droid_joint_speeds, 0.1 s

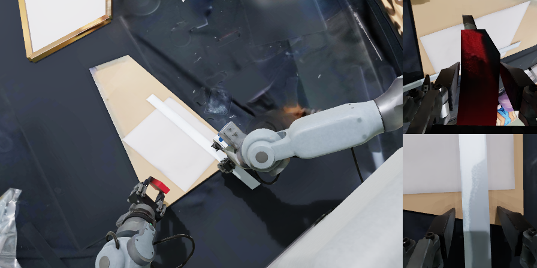R joints -45 63 -41 86 83 -25 54, 340 -58 23, 29 4 -96, 14 -99 0, 48. L joints 80 -59 -20 -99 -147 1 -43, 383 156 144, 45 -50 -74, 89 16 43, 43. Camera 143 200 1126, 26 -22 -94, -64 -77 0

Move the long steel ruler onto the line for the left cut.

[0.00, -0.01, 0.00, -0.01, 0.00, 0.00, -0.01, 0.58, 0.00, -0.01, -0.01, 0.00, 0.01, 0.00, 0.00, 0.78]
